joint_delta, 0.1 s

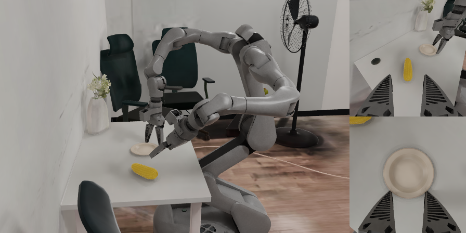R joints 33 -10 -129 -83 144 -47 -28, 470 -7 20, 6 4 -100, 63 -77 0, 99. L joints 108 70 -42 -102 -35 30 -64, 460 385 161, 45 -55 -71, -78 -63 0, 99. Camera 566 1778 829, -11 -93 -34, -99 12 0

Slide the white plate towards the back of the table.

R492517504531496485512501 L500500500500500500500501
